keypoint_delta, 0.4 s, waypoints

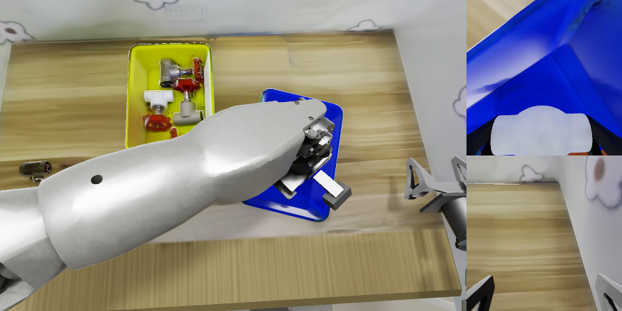R 427 498 115, -2 39 92, 100 -1 3, 89. L 163 558 97, 20 97 -16, -74 4 -67, 73. Camera 605, 5 97 25, 100 -5 0

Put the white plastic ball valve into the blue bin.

L503509500483500487510500509
